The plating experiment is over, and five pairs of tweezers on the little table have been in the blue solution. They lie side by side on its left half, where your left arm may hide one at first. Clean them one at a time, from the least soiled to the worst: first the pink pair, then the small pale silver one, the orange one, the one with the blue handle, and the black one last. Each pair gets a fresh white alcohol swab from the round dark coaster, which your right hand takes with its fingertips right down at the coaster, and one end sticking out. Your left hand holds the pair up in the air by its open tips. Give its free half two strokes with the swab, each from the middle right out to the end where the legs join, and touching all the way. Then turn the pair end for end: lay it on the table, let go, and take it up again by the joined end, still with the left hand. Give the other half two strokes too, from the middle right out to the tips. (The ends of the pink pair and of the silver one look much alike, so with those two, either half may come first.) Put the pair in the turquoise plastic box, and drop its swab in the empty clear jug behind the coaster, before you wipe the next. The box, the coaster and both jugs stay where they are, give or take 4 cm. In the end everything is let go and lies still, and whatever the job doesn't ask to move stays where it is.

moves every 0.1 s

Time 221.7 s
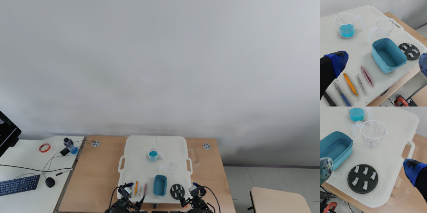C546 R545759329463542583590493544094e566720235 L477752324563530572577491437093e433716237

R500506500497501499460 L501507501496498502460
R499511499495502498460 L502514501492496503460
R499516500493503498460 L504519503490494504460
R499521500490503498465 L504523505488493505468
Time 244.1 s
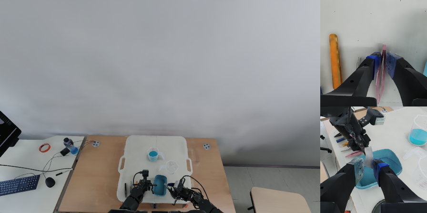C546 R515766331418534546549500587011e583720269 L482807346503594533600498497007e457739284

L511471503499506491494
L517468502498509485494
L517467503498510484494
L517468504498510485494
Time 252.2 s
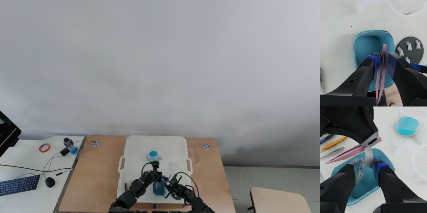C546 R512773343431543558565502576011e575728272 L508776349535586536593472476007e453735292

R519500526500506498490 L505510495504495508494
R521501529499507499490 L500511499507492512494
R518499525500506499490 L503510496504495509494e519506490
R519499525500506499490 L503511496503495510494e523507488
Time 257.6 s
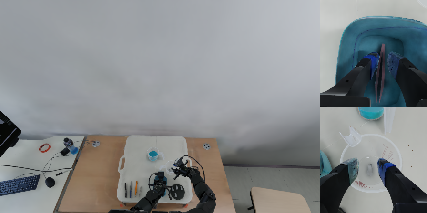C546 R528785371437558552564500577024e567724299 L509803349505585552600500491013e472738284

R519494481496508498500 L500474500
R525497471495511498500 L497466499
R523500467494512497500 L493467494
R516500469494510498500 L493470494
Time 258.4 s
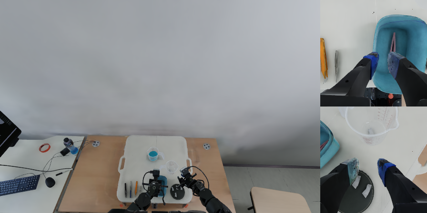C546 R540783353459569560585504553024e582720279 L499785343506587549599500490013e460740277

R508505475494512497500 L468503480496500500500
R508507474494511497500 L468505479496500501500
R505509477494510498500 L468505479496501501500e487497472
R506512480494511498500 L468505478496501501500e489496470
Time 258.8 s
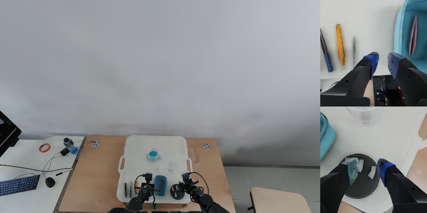C546 R544786344472575560592503538024e583719274 L487786336506589545599499488013e452739269

R505511482495511498500 L468505477496499501500
R503516485494512498500 L470511479495500501500
R501519488494512498500 L472517481495501501500
R500519491495510499500 L474518483495501502500
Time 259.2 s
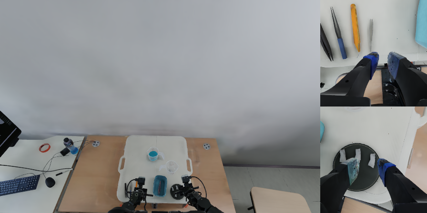C546 R545791340485579559598502522024e581722272 L476790329506591540599499487013e446737262

R501513493496506499500 L483512488496500502500
R501512495497505499500 L492514494
R501513498497506499500 L496517496498501500500
R500514498497506499500 L496519494496501501500
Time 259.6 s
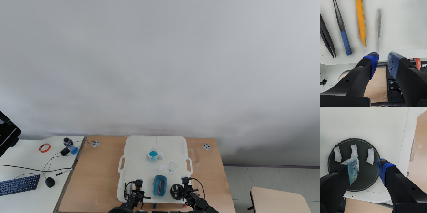C546 R546796339491582557599501514024e579725272 L472796326505593537599500486013e445736261

R499511498498504499500 L497515497
R500509498498503499500 L498512499
R501507499498503499500 L498510499499500500500
R501506500499503499500 L499509499
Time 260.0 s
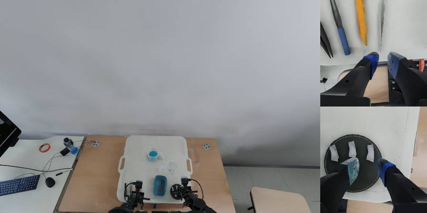C546 R546799338494584555600501509024e576727273 L472800326505593535599500486013e446737261

R500506500499503500500 L499508500499500500500
R500507500499503500500 L499508499
R501506500 L499507499499501501500
R501503500 L499504499
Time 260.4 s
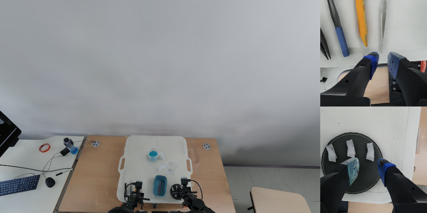C546 R546802338496584554600501506024e575728273 L471803326504594534599500487013e446737262

Re496503496
Re496503496
R500501499
R499503496
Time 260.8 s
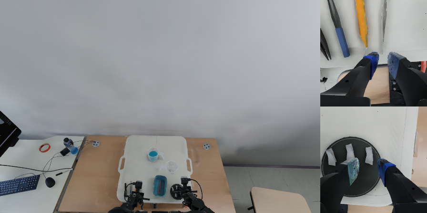C546 R546801339497583555600500506024e574729272 L471803326504594534599500486013e446737262

R500502498
R500501498
hold
hold
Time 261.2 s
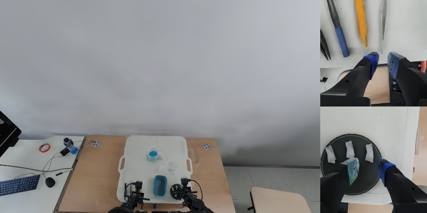C546 R546801338497584554600500506024e574729272 L471803325504594534599500486013e447737262

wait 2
R500505501499501499500 L500505500
R500509500 L500509500
R500510501500502500500 L500510499
R500508502 L500508500499501499500
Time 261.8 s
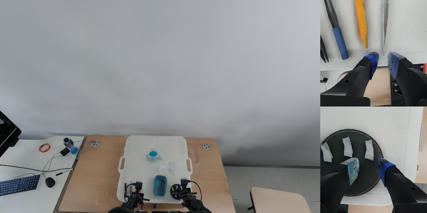C546 R546805337498585553600500504024e572730272 L471806325504594534599501485013e447737263

R500506502 L500506500
R501505502 L499506501
R501505503 L500507500
R500505503 L501506500
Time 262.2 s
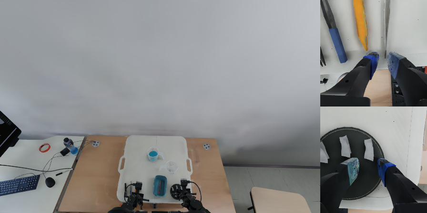C546 R546807338498585553600500503024e571731272 L471809326505594533599500485013e448738263

R500503503 L501503500
hold
hold
hold
hold
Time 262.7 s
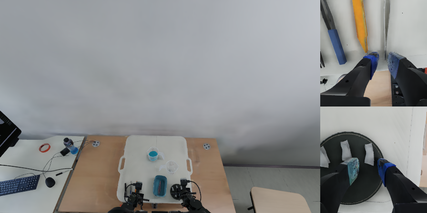C546 R546807339498584555600500504024e570732273 L471809326505594534599500485013e448738264

hold
hold
hold
hold
R501500499499501499475 L500501499500500500487
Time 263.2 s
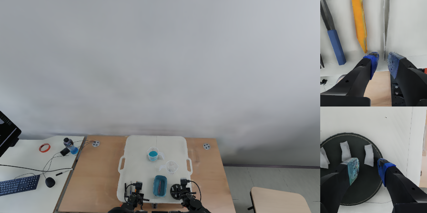C546 R546807339498584554600500503018e570732273 L471809326506594534599500485008e448738264

R501500500500501499475 L500500500500500500487
R499500499500500500488 L498500500
R499500499500500500489 L498500499
R499500499500500500489
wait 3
R497490499501498501490 L502490500500501499498
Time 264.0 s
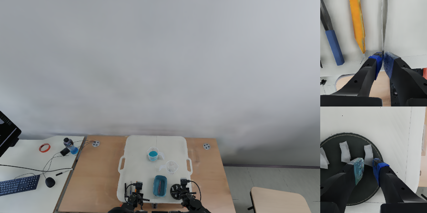C546 R546807338498584554600500504011e571731273 L472809326506594533599499484002e448738263

R494481498502496502490 L503480500500501497498
R489475499507491504490 L508472500499504491498
R485474498510486505490 L511469499497506486498
R479475494510484505490 L512467500497507485498
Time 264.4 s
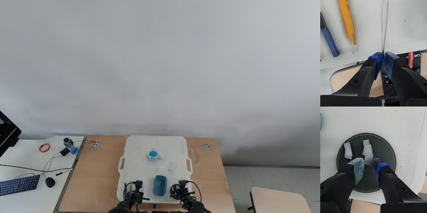C546 R539799336485579559598505518011e575728270 L476799324522594527596484479002e443736262

R477475493510484505490 L513467500497507485498
R476477493510484506490 L514468500497507485498
R478478494511484506490 L513470501498507485498
R479479494511484506490 L512470502498507485498
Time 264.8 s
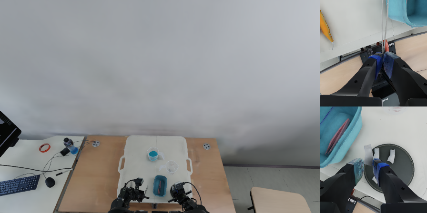C546 R529790333465568564591509541011e579725267 L482787321545588515587460471002e440734263

R479479494510484506490 L511470502498507486498
R479479494510484506490 L512470502498506486498
R478478494510484506490 L513470502498506485498
R478478494510484506490 L512470502498507485499
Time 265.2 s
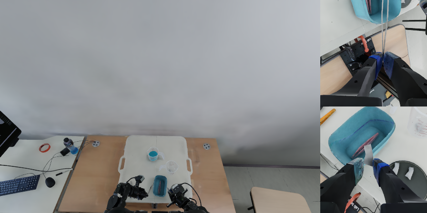C546 R519783329445556561578510562011e581722267 L489775319564576504573440466002e438734266

R478478495511484506490 L512470502497507485498e487494516
R478478495511484506490 L506483504499503492498e486493512
R477476496511484506490 L499497504
R477475496512484506490
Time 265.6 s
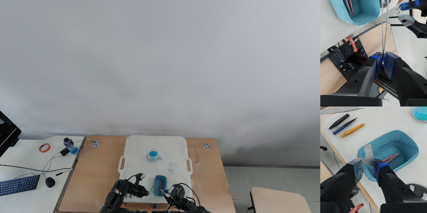C546 R509775325427543553561506579011e582722268 L490769319572570498565433464002e435732270

R477475496512484506490e498503503 L501499502
R476475496508489504490e497504500 L501499502
R477475498504496503490 L501499502e494496503
R478478496503498503490 Le493496503
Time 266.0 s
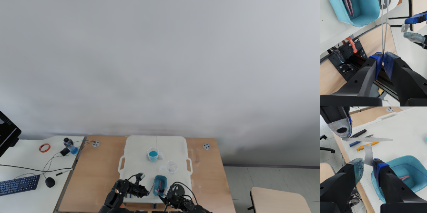C546 R500767322419536546550501587011e581723269 L491769320572570499565433464002e434732270

R484483497503498502490
R488494502
R491503506
R494505506
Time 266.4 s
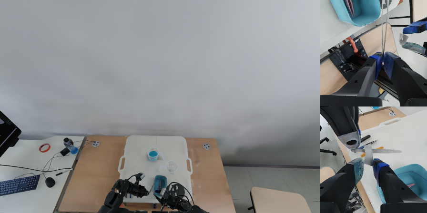C546 R496765321417534545548502587011e579725269 L490769320571570499565433464002e433731270

R496504507
R497503506
R497504506
R498502505
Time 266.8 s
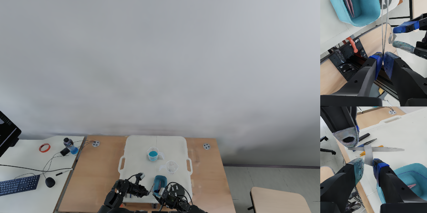C546 R494769322418535545549501587011e577727270 L491769320572570499565433464002e433731271

R497501505
R497502506
R497502506
R499501505
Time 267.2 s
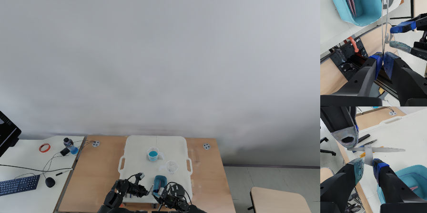C546 R493770323418534545549502587011e575728270 L490769320571571500566434465002e433731271

R500499505
R501499504 L502499500
R501498504 L502499500
R501499504
R501499504
R501499503
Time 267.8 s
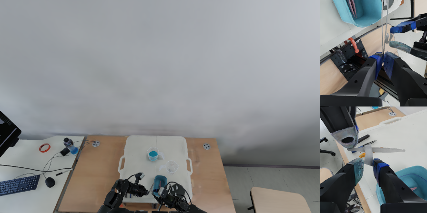C546 R493769323417533545548501587011e575728271 L490769321571571500566434465002e433731271

R501499502
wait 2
R504499508
R509500515
R511500519
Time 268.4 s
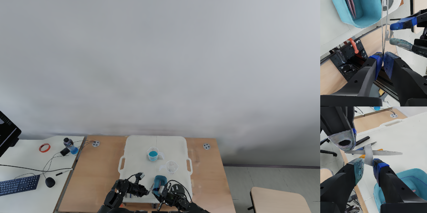C546 R493768325416532543546502589011e575728272 L490769321571570501566434465002e433731271

R512501521
R513503522500502498490
R512504521
R513504522501502498490
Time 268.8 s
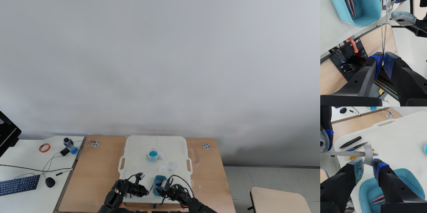C546 R497769333416533544547501588011e575728275 L490769320571570500566433465002e433731271

R512503519
R512498510
R512493500 L498501501
R504491483 L495503502
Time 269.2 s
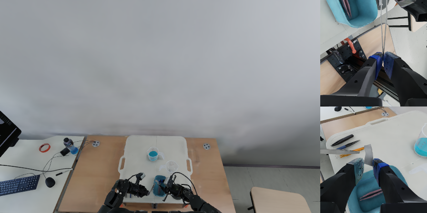C546 R502767337418533546549499587011e577726276 L491768320573569499564432464002e433731271

R494493470 L496503502
R485498463 L497502501
R482501464 L498501501
R485503476
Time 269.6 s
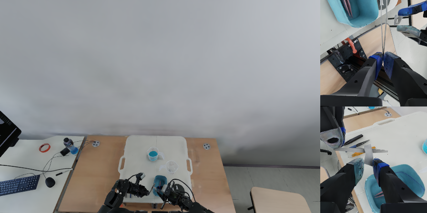C546 R498767327418534547549498587011e578725271 L491768320572569499564432464002e433731271

R487504486
R489505497
R491508501e489509498
R498505508e493506500
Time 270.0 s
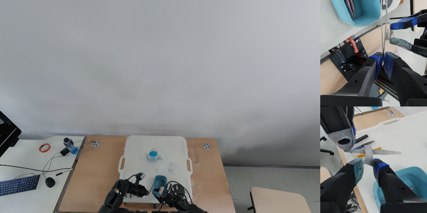C546 R493769324417533545547499588011e575728271 L490769320571571500566434464002e433731271

R505500513
R509500517 L501499499
R511500520 L501499499
R510501520 L502498499
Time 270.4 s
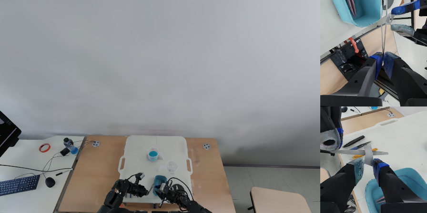C546 R495769329417533544547501588011e575728273 L490769321571571500566434465002e433731271

R510502520 L501499499
R511503520
R510502519
R511497510
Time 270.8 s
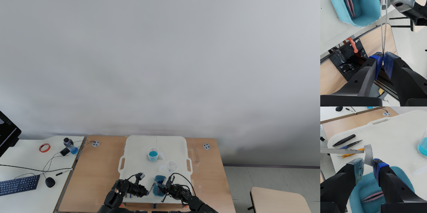C546 R500770337418534545548500588011e575728276 L491769320572570500565433464002e433731271

R513491500
R513489494 L495509502501498505499
R511491493 L493515503503497509499
R513495490 L491521504505496513499
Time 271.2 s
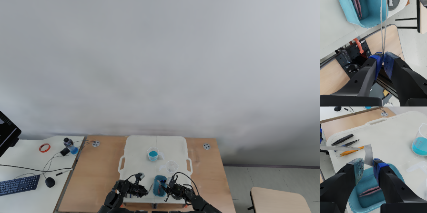C546 R505766336418534546548499587011e579725275 L488772322566575504571440463002e433731270

R518496489 L491526503505495515499e498499498
R522500489 L490527503505495516499e499500498
R521501489 L488528502505496516499
R513502492 L489527503506496516499
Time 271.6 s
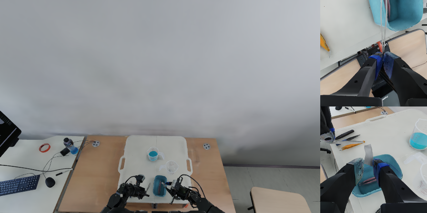C546 R512766333418534546548499588011e583720272 L484783324547587516585461463002e433731269

R505501496 L490528502505495516498
R500500498 L490528502505495516499
L489528503505495516499
L490529502505495516499
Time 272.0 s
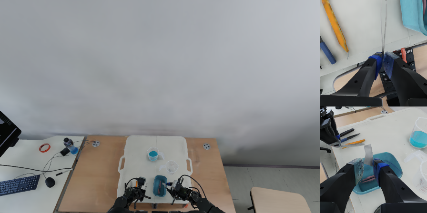C546 R513766332418534546548499588011e583720272 L479793326524593527593485467002e437734269

L491527502505495515499
L495518500503497509499
L497515500501499504499
L496516502501499503498
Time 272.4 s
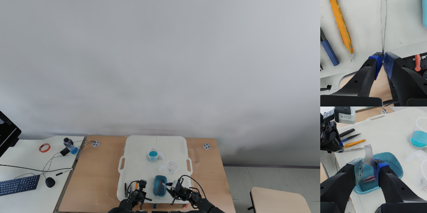C546 R513766332418534546548500588011e583720271 L478801326513594531596496471002e441735268

L496516501
L497512503
L497509503
L498508503501500502499
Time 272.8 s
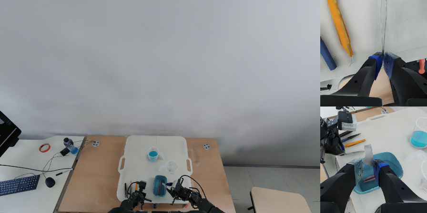C546 R513766332418534546548500588011e583720271 L477806326512594531596497471002e442736269

L498507502
L498507503
L498507503
L498505503
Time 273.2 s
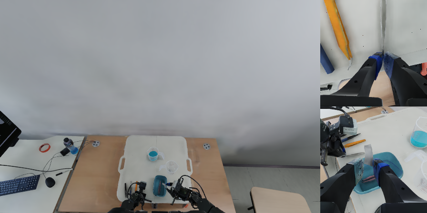C546 R513766332418534546548500588011e583720271 L477809326511594531596498472002e443737269

L498502502
L498501502
L498501501
L498501501
L498501501
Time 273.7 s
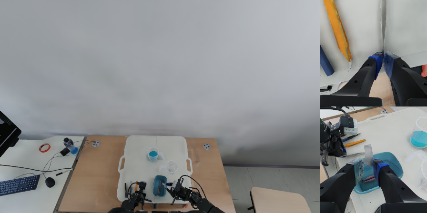C546 R513766332418534546548500588011e583720271 L477809327511594532596498471002e444737270

L499500501
hold
hold
hold
L500500500501500501525
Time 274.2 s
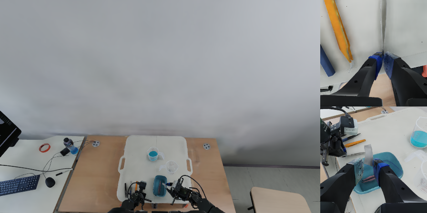C546 R513766332418534546548500588011e583720271 L476809327511594533596499471006e444737270

L500500500501500501525
L500500500500500500517
hold
hold
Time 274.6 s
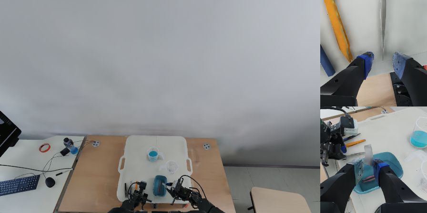C546 R513766332418534546548500588011e583720271 L477809327510594533596500471026e444737270

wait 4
L501494503
L501487505
L504485516501499500500
L505487524
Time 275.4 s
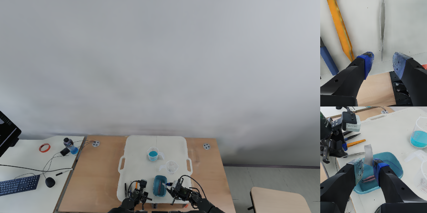C546 R513766332418534546548500588011e583720271 L477805330510594532596500471026e444737272

L506492527502498499500
L505498523
L503502518
L502501512
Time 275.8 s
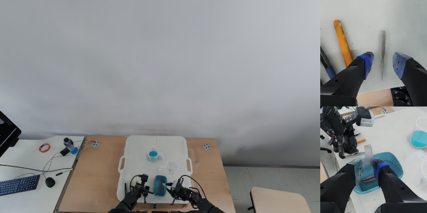C546 R513766332418534546548500588011e583720271 L479805338509594533596500473026e447738278

L502503507
L502506506
L503506506
L502505506
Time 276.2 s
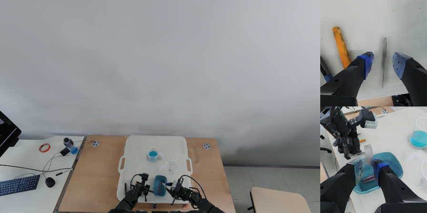C546 R513766332418534546548500588011e583720271 L479807340509594533596500473026e449738280

L502506503
L501507502
L501507501
L501504501
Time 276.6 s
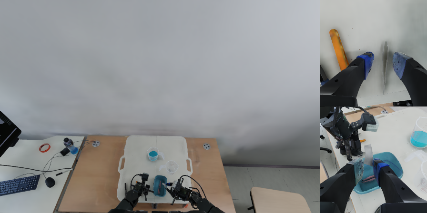C546 R513766332418534546548500588011e583720271 L479809341509594534596500473026e450738281

L501501500
hold
hold
L501501500499499500474
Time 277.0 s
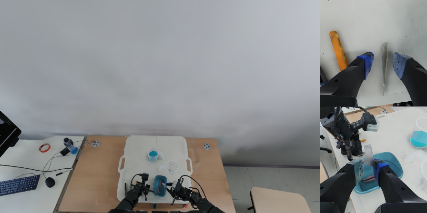C546 R513766332418534546548500588011e583720271 L480809341509594534596500473019e450738281

L501501499499499500474
L500501499500500500488
L499501499500500501494
L500500500500500500494
L500500500500499500494
hold
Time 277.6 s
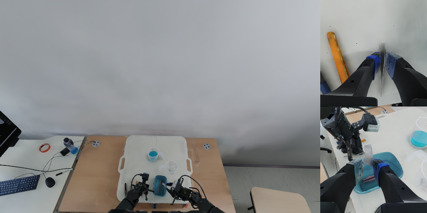C546 R513766332418534546548500588011e583720271 L480809341510594534596500473006e451738281

hold
L502489501499501498494
L504478502498502496494
L512469505498503491494
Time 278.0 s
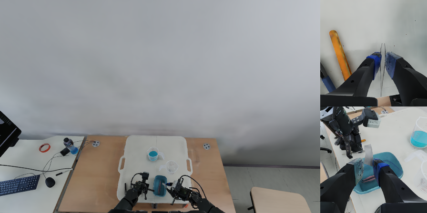C546 R513766332418534546548500588011e583720271 L481804341513594530596495472006e449738281

L518466507497504486494
L516472508497504488494
L515472511498504488494
L519469509496505485494
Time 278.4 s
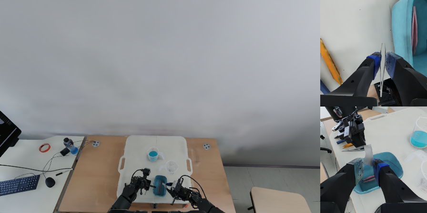C546 R513766332418534546548500588011e583720271 L489794341533592521591475468006e447737283

L512477509498503489494
R494497503 L512476510498503489494
R488494507 L517472506495505486494
R488494506 L512477509498503490494
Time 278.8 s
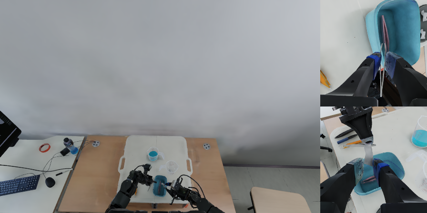C546 R511766332418535545548500588011e583721272 L495784344549586514584458465006e447735288

R486491509 L513478508498503489494
R484492510 L518474505495505486494
R485491509 L513477508498503489494
R490497506 L511480508498503491494
